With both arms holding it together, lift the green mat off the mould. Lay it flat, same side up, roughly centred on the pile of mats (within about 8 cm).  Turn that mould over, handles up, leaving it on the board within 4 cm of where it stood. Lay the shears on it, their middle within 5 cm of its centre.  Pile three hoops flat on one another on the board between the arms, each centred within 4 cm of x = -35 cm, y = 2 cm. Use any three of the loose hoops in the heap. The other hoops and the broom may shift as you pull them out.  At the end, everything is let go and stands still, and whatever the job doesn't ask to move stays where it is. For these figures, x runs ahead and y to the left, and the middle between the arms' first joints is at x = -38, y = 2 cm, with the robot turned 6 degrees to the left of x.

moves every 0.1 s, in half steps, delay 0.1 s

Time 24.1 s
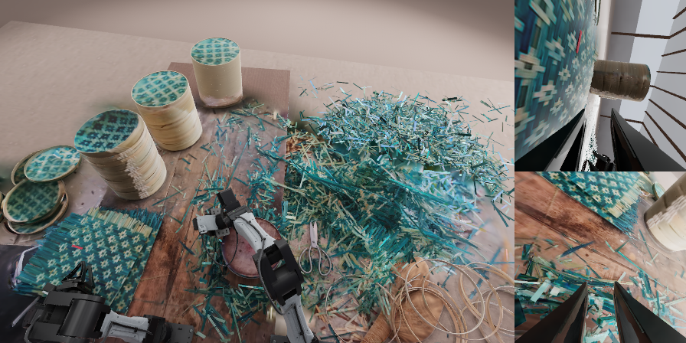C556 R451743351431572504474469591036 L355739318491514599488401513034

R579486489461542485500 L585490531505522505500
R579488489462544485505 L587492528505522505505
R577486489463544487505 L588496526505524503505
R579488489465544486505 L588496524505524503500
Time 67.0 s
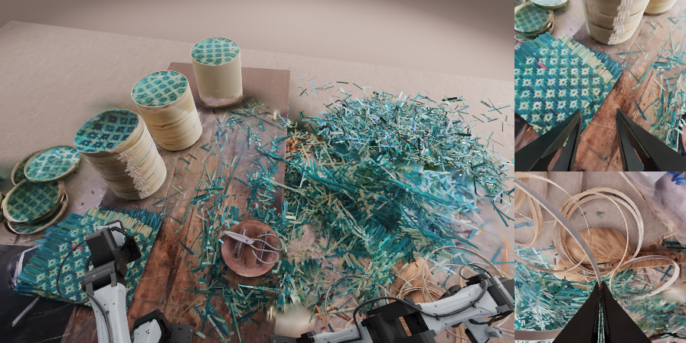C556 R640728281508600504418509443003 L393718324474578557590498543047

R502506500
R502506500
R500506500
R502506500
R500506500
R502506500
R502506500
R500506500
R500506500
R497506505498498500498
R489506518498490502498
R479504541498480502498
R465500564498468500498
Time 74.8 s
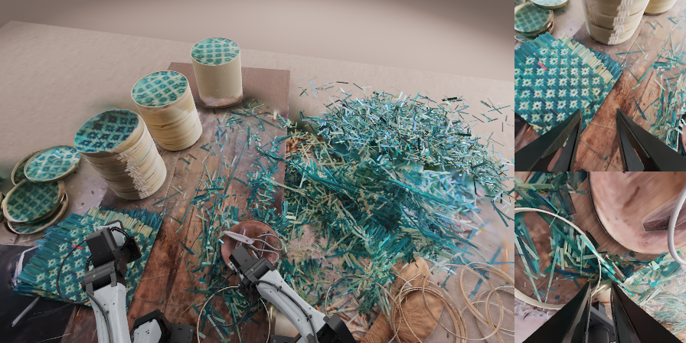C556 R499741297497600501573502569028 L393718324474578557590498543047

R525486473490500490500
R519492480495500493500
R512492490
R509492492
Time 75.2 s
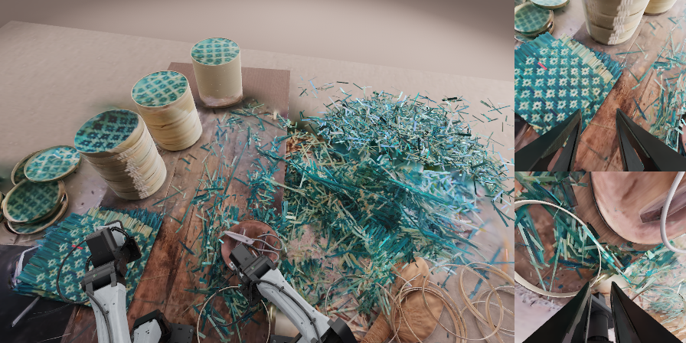C556 R501738294500600497573502569028 L393718324474578557590498543047

R507492497
R504492499
R502494502
hold
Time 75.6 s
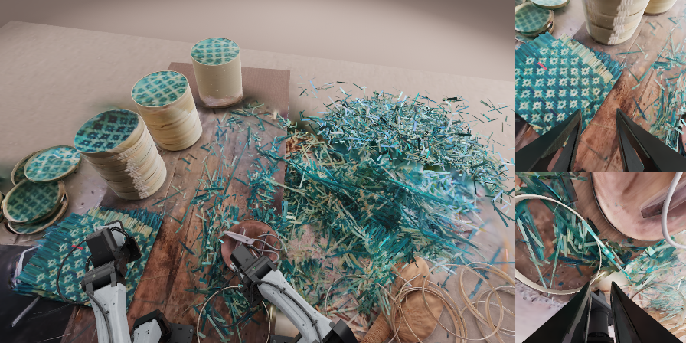C556 R502737293501600496573502569028 L393718324474578557590498543047

hold
R498498502
R498498502
R498498502
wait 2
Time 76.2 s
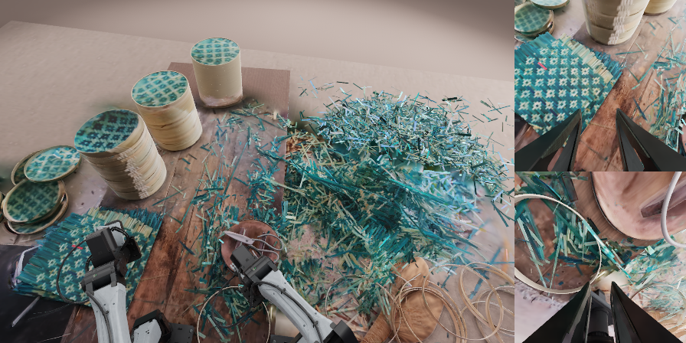C556 R502737293500600496573502568028 L393718324474578557590498543047

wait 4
R499500506500504500500
R503500514500512500500
R508498529500524500500
R516500544500538500500
R528502562498554498500
R540504574498568498500
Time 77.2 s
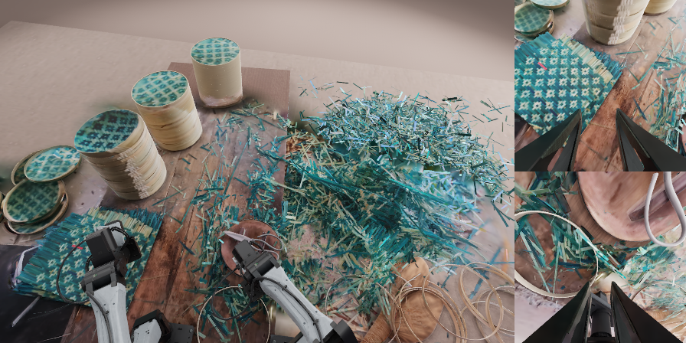C556 R502735297499600498580502559028 L393718324474578557590498543047

R553504586498580498500
R567504593500590500500
R582504600500600500500
R601508603502608500500
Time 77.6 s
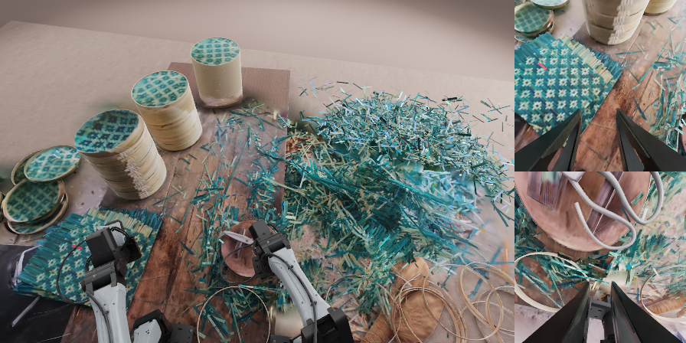C556 R511734312498600499598503521028 L393718324474578557590498543047

R621510603502616500500
R645514597502622500500
R665518587502628500500
R685522573502632500500
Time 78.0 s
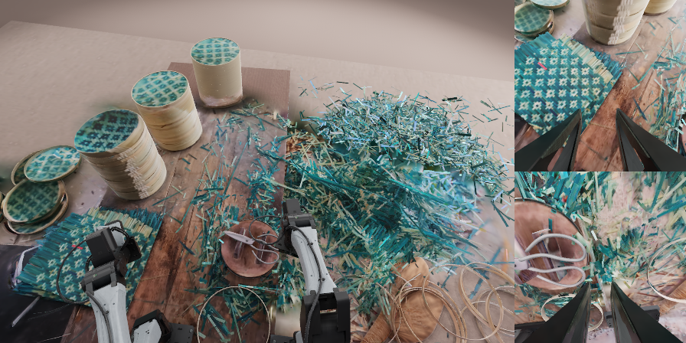C556 R532734328497600502592503461028 L393718324474578557590498543047

R701528553502634500500
R713530531502636500500
R723534507502636500500
R727538481502636502500
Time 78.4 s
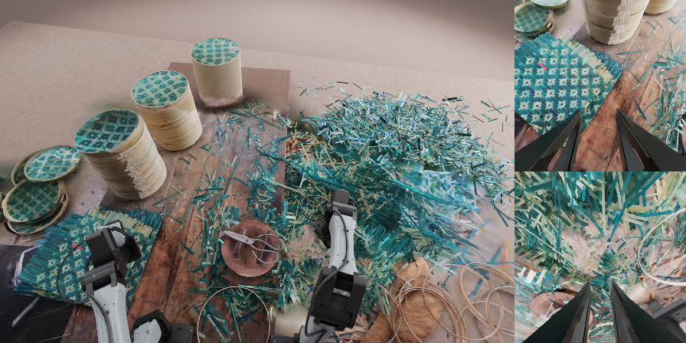C556 R565736337499600506543505410028 L393718324474578557590498543047

R726542455502634502500
R717546430502630502500
R705548410502626500500
R689550393500620500500
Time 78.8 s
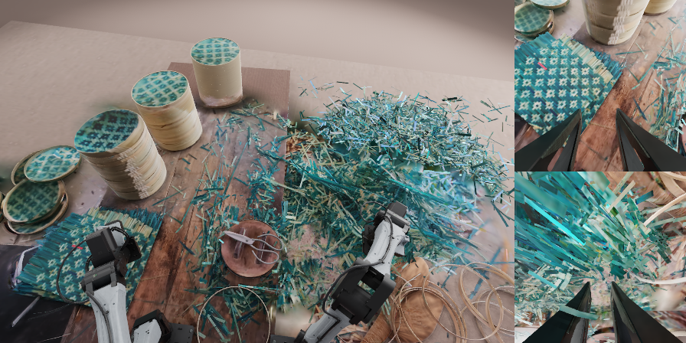C556 R603740330503600508474508404028 L393718324474578557590498543047

R673550382500614500500
R655552373500606502500
R632552369500596502500
R610550373500586502500
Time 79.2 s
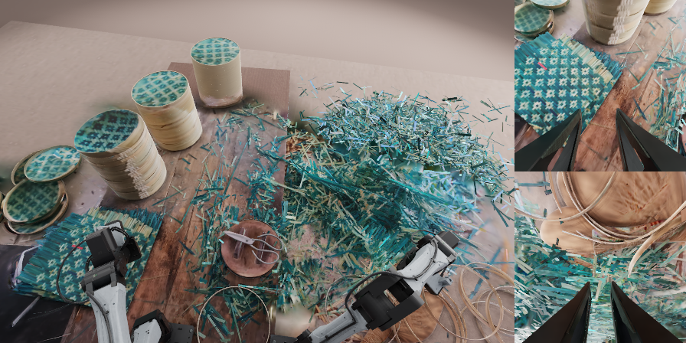C556 R632745311508599507424511435028 L393718324474578557590498543047

R586546386498572502500
R567542402498560502500
R549540424498546502500
R528536446496532503500
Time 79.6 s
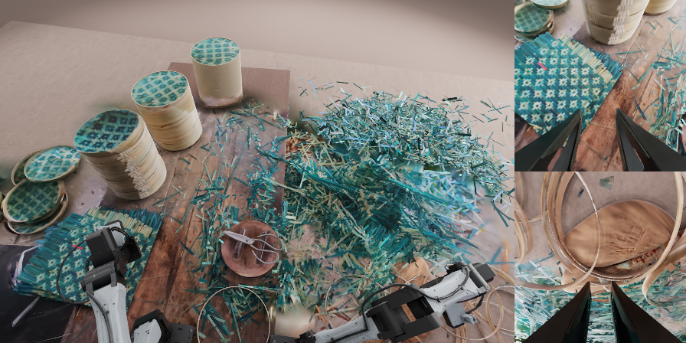C556 R647748293511599505406512469028 L393718324474578557590498543047

R515534471496518503500
R505530485496508503500
R504528489496504503500
R502528487495504505500
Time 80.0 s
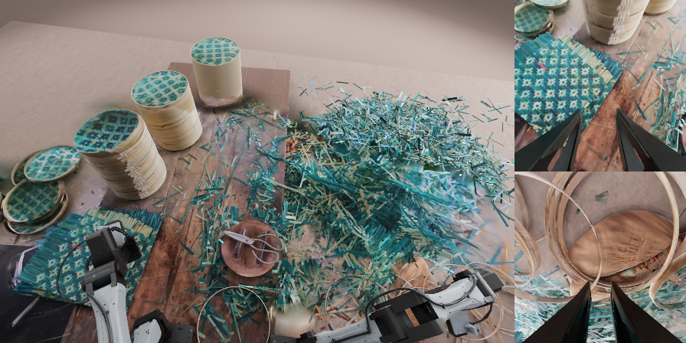C556 R649749289512599505403513478028 L393718324474578557590498543047

R500530488495504505500
R500530488495502505500
R500526488495502505500
R499518492
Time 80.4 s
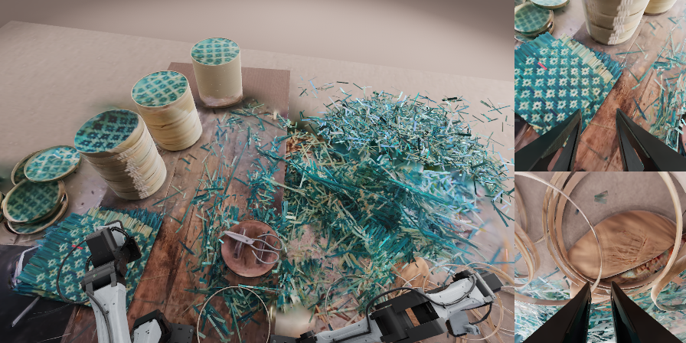C556 R649750289511599504403512478028 L393718324474578557590498543047

R499510496
hold
hold
hold
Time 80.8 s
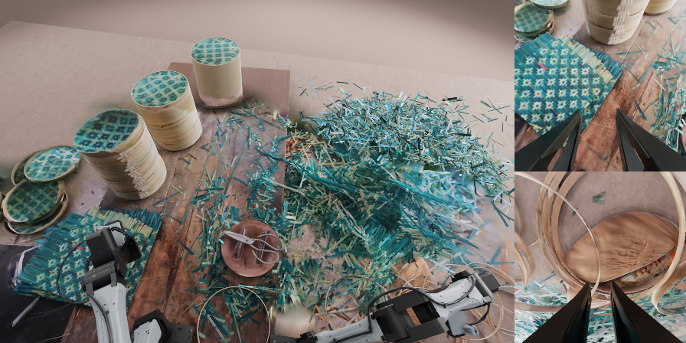C556 R649752288510599502403510478028 L393718324474578557590498543047

R500506492505500503500
R503510485509500506500
R505518485511498506500
R504522487514498508500
R502524500511496504500
R500526510511494502500
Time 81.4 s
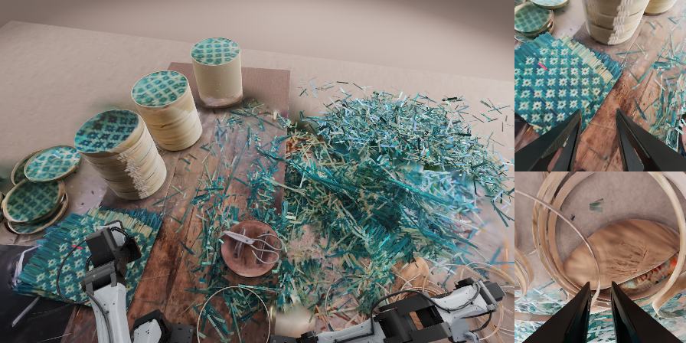C556 R650755284508600504402509481028 L393718324474578557590498543047

R499536515509494502500
R496546513507494503500
R496544511507496505491
R494536509505496503491
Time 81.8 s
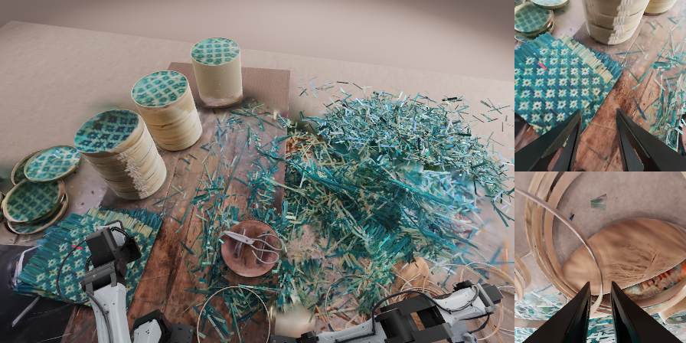C556 R651759284508600506402509481027 L393718324474578557590498543047

R496520509507496503488
R496510509506496501493
R496506509505496503500
R492506510505496503500
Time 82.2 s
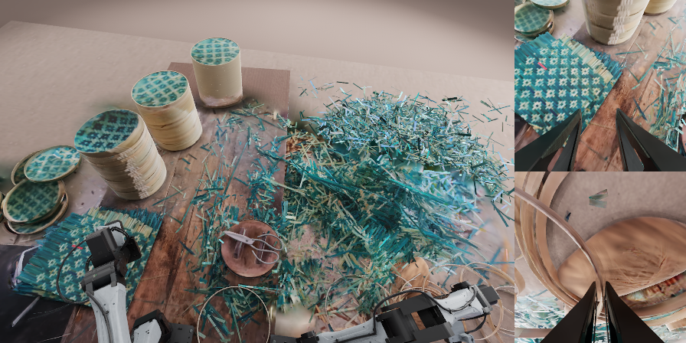C556 R652762285508599506402509481014 L393718324474578557590498543047

R491506508505496503500
R491504508505496503500
R493504507505496503487
R493504505503496504487
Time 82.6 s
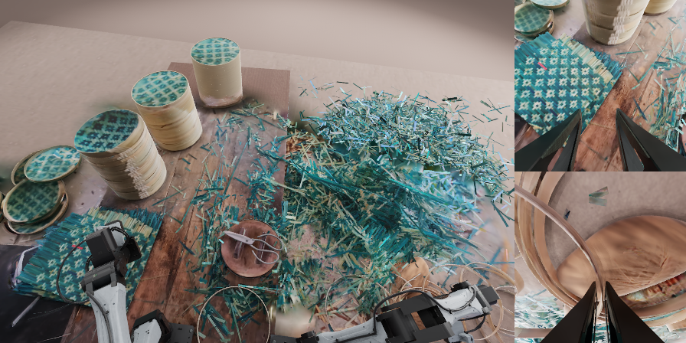C556 R651762285508599507402509480009 L393718324474578557590498543047

R494502503
R496502501
R496502501
R496490499
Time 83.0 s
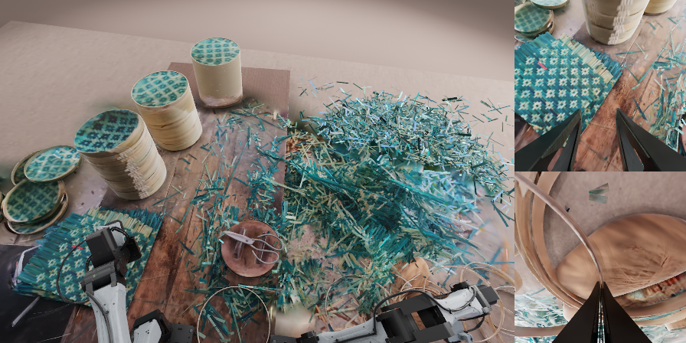C556 R651762285507599508403509479003 L393718324474578557590498543047

R496478499
R498446498
R498414498
R500380500
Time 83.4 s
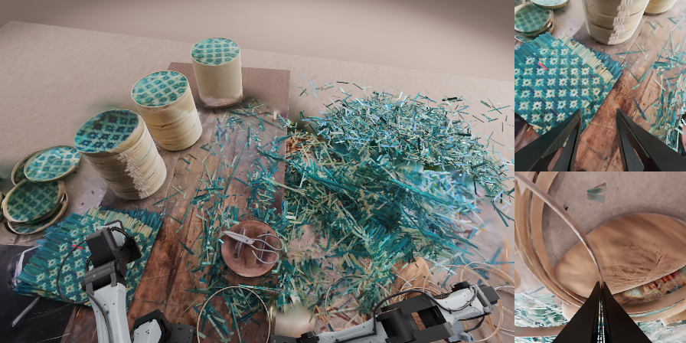C556 R651760286506600508403507479003 L393718324474578557590498543047

R500364498
R493392497
R487432494
R480470494
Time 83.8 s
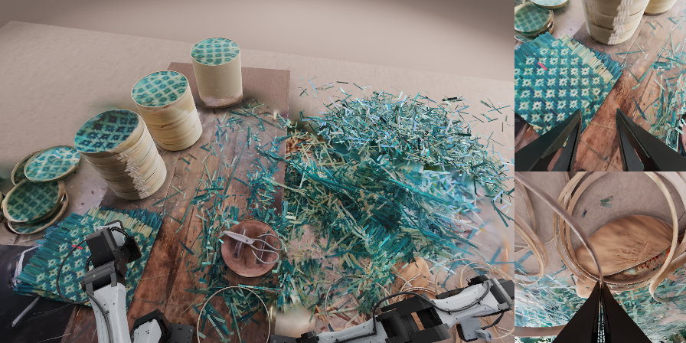C556 R653745286508599509403509478003 L393718324474578557590498543047

R487476494
R495476497
R500476498
R504476499501502494498
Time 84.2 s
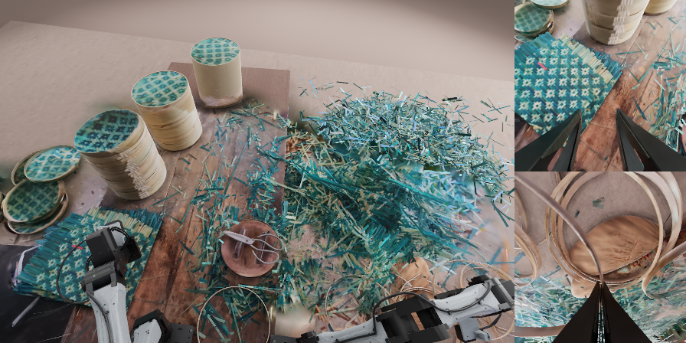C556 R650745286504600508403505478003 L393718324474578557590498543047

R506476499501502494498
R506478499500502492498
R506478501501502494498
R504482501501502494498
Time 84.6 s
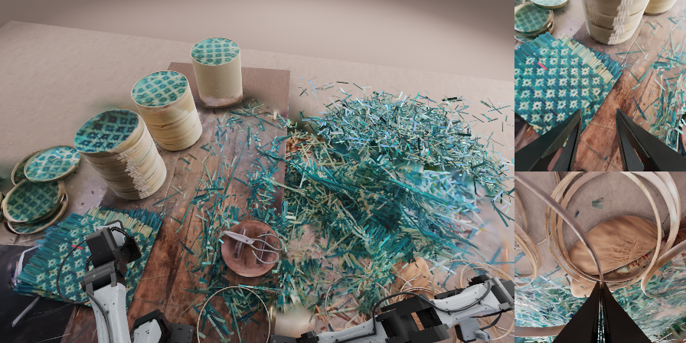C556 R650744286504600508403506478003 L393718324474578557590498543047

R504490499
hold
R502504498
R502506500
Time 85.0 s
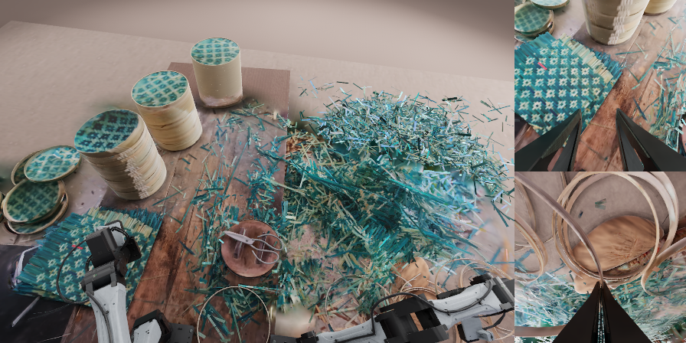C556 R651741286506599508403508479003 L393718324474578557590498543047

R502506500
R502506500
R500506498
R500506498
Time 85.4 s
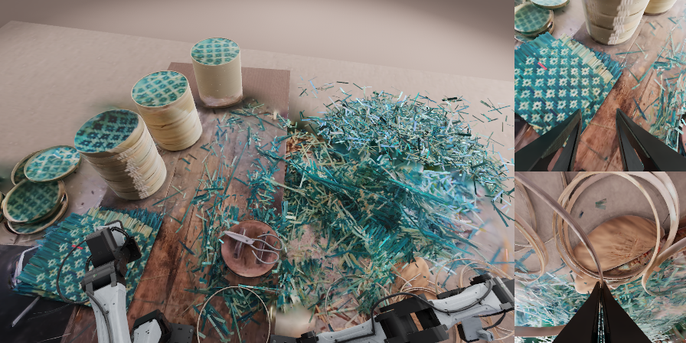C556 R651741286507599509403508479003 L393718324474578557590498543047

R500506498
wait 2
R497502505498496500498
R487500519498488500498
R475496541498478500498
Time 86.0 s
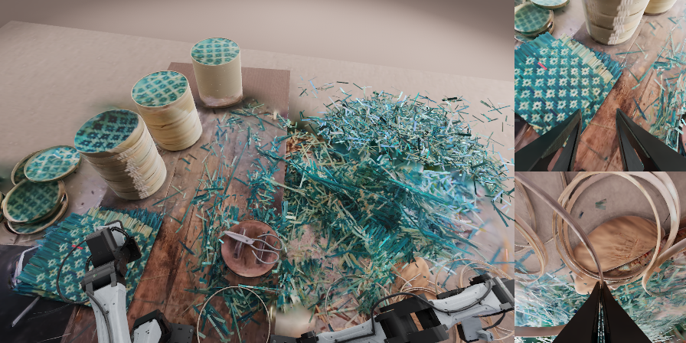C556 R651741286507599508403508479003 L393718324474578557590498543047

R456490569498462500498
R440480601500446498498
R419470621499432496498
R402468628499422496498
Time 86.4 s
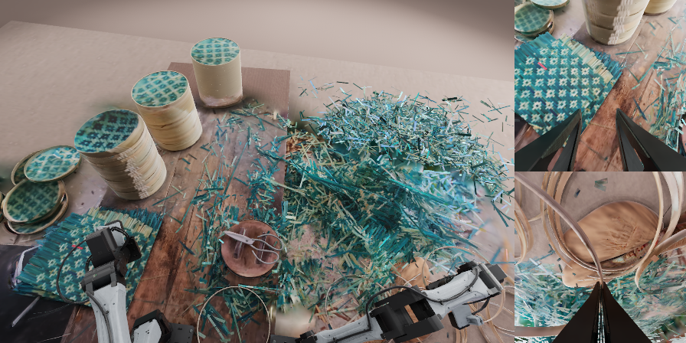C556 R644742296504600507407506463003 L393718324474578557590498543047

R382470630499412496498
R364472630499402496498
R342474624499394496498
R327476616499386496498
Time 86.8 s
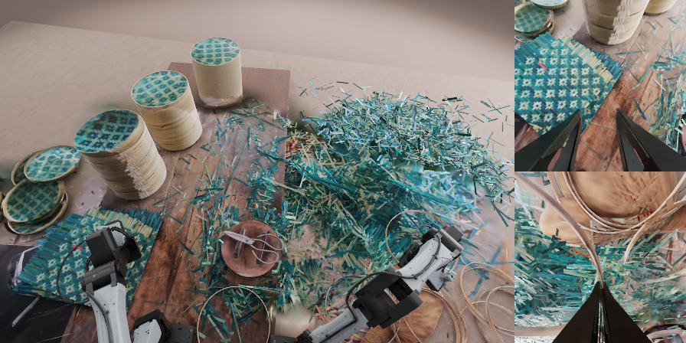C556 R623738318501600508433506426003 L393718324474578557590498543047

R310476601499380496498
R300480583499374496498
R292482560499370496498
R287486536499368496498
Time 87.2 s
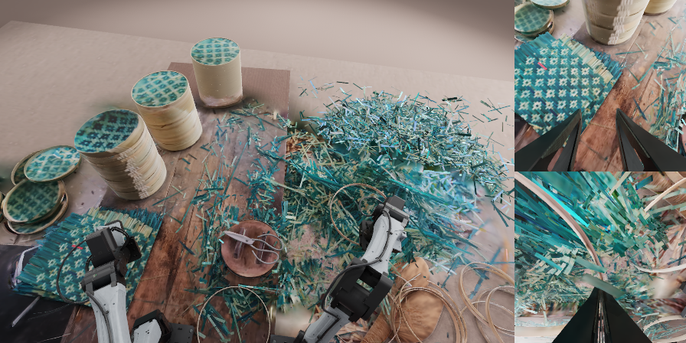C556 R589734335497600506490506401003 L393718324474578557590498543047

R289488514499366496498
R295492490500366498498
R305496468500366498498
R317502447500366498498
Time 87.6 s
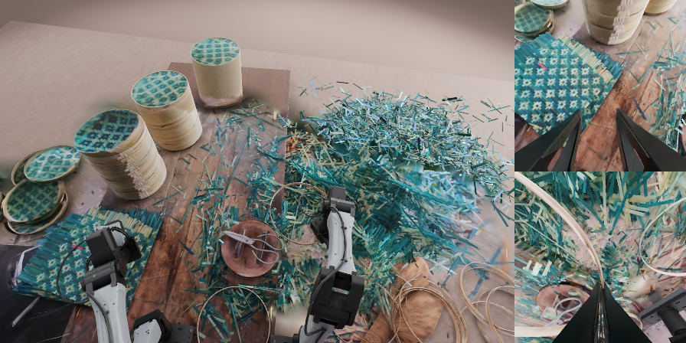C556 R553732336496600502556504418003 L393718324474578557590498543047

R332506432500368498498
R351508420500372500498
R370510415500378500498
R389512409500384500498
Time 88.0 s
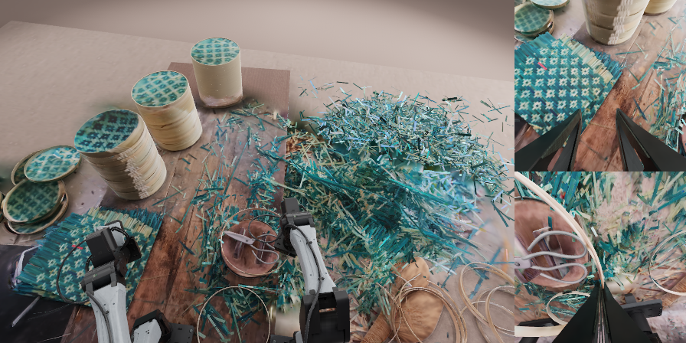C556 R524733323497600498596503472003 L393718324474578557590498543047

R405516408500390500498
R422516411500398500498
R437516416500406500498
R451516426498416500498
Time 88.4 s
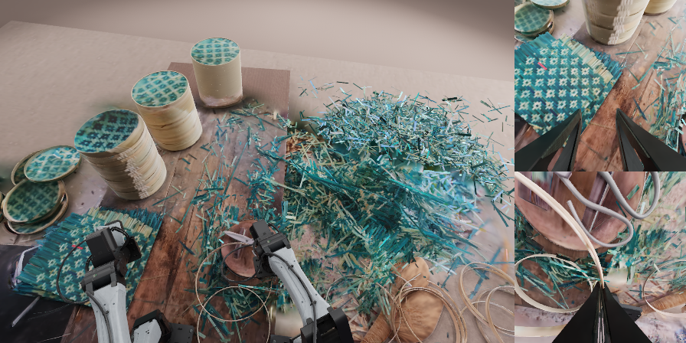C556 R509735307499600497596502527003 L393718324474578557590498543047

R463516436498428500498
R472514446498440500498
R480512459498452502498
R485508472498466502498
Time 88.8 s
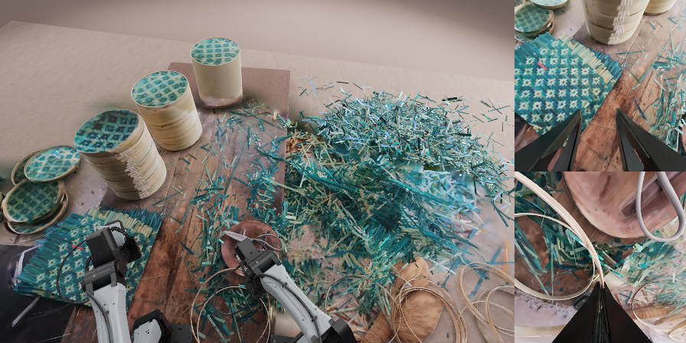C556 R504737297501600497580501559003 L393718324474578557590498543047

R491506485496480503498
R493504493496488503498
R493504495496492503498
R493504493496494501498
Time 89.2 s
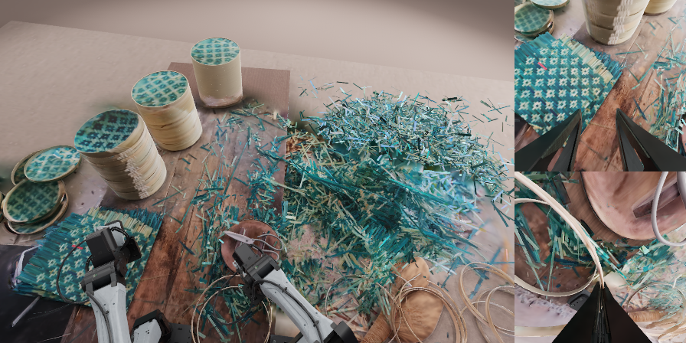C556 R503737295501600498575501566003 L393718324474578557590498543047

R493504493496494501498
R495504495496496501498
R495504495
R497504496
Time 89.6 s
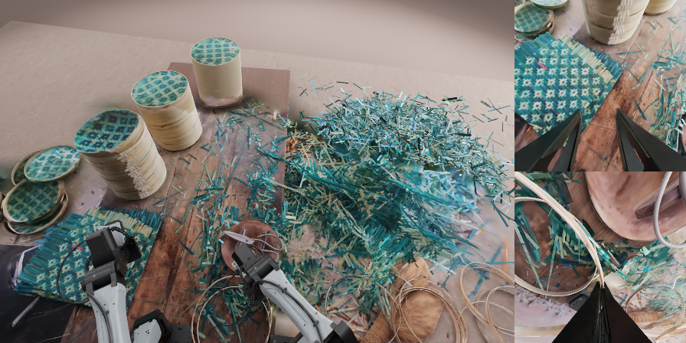C556 R503737295501600498573501568003 L393718324474578557590498543047

R497504496
R498504498
R498504498
hold
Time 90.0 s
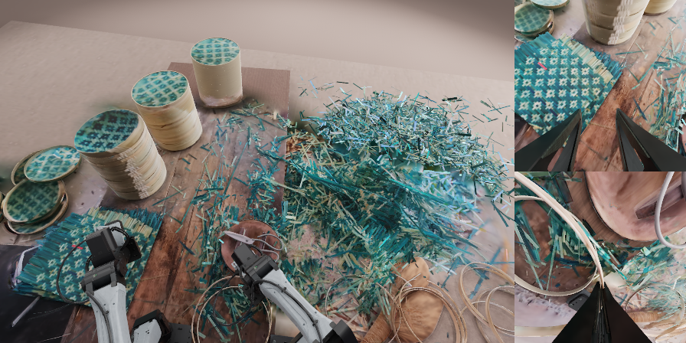C556 R503738294501600497573501568003 L393718324474578557590498543047

hold
hold
hold
R499528494
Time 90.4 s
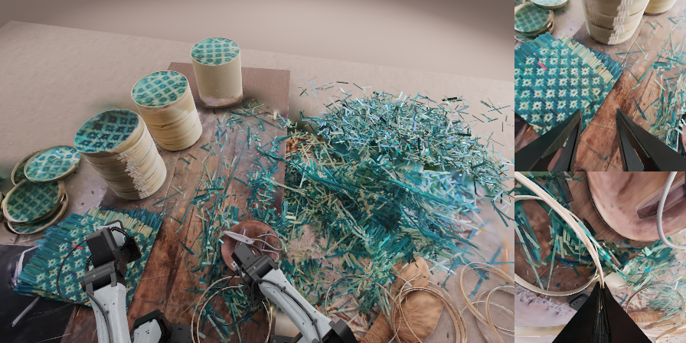C556 R502738294501600497573502568003 L393718324474578557590498543047

R498558488
R497566486
R493572497
R488572510505504505498
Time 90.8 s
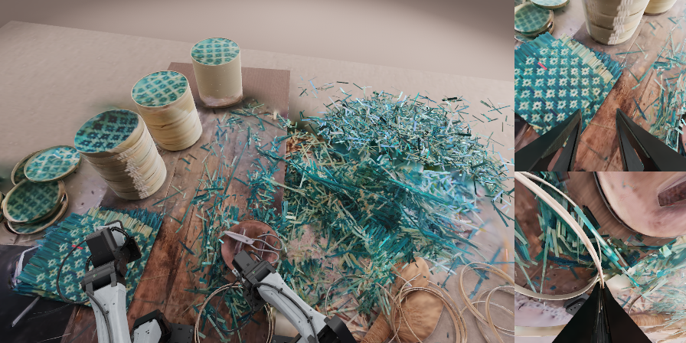C556 R504747291503600494572502570003 L393718324474578557590498543047

R488562514507504507498
R487546515507504507498
R485524517507504507498
R487514517507504505498
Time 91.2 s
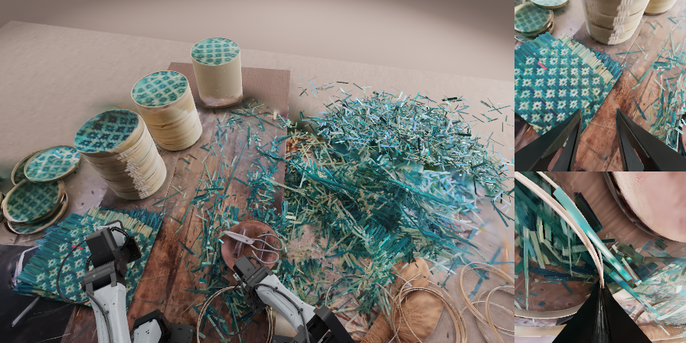C556 R503756291503600494572502570003 L393718324474578557590498543047

R492508510505504503498
R497504505
R499502504502504502518
R500502502502504500518
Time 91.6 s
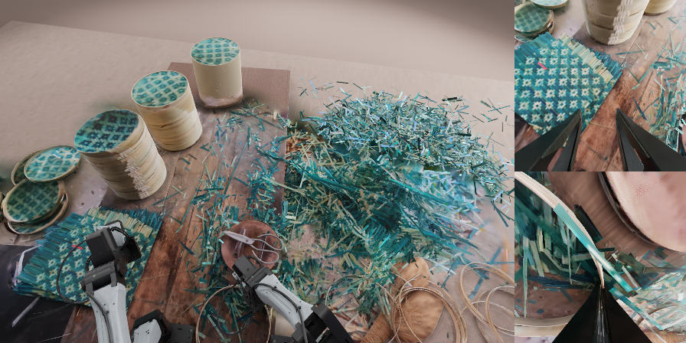C556 R502758292501600496572502570005 L393718324474578557590498543047

R500502502500504500514
hold
hold
hold
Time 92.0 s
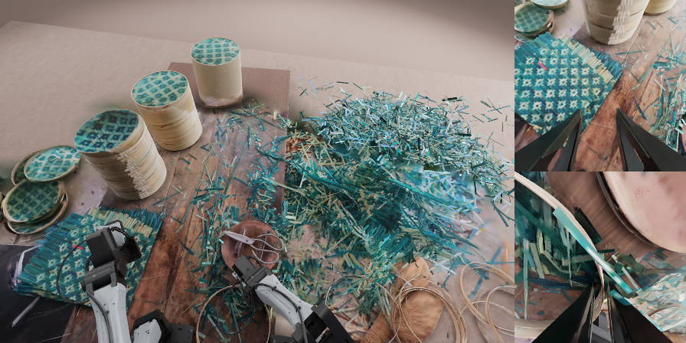C556 R502758292500600496572502569020 L393718324474578557590498543047

R502482502500502500506
R502464502500500500506
R500426502500500500505
R497392505
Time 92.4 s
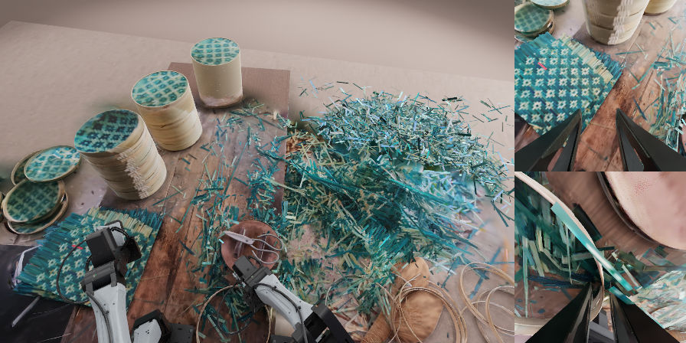C556 R502757292501600495573502569026 L393718324474578557590498543047

R498366502
R509360492
R517404483495500495500
R522448477493500493500
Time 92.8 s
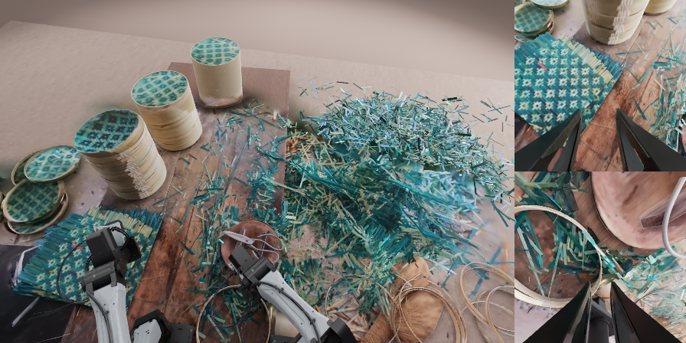C556 R499738295497600500573502569028 L393718324474578557590498543047

R522482477492500491500
R515490485495500495500
R509490492
R505490495
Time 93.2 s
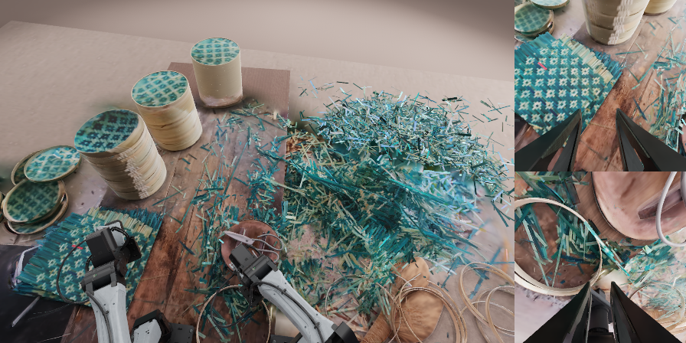C556 R501735293500600496573502568028 L393718324474578557590498543047

R504490497
R502490500
R500490502
R499494504
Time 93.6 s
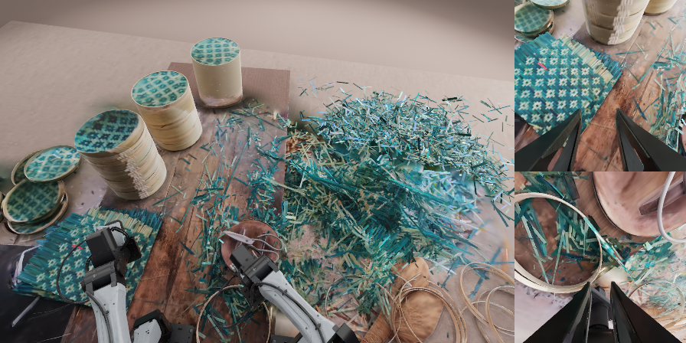C556 R502734292501600496573502568028 L393718324474578557590498543047

R499496504
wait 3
R501502506500504500500
R510508519502514498500
R522518539503528495500
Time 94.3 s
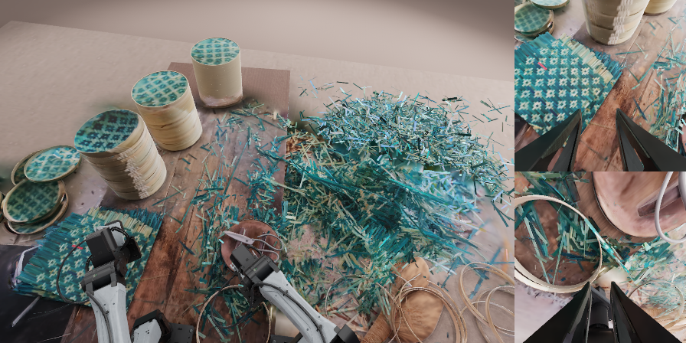C556 R502733292501600496573502568028 L393718324474578557590498543047

R540530560505548493500
R558544579506564491500
R578554589508576488500
R601564591510588486500
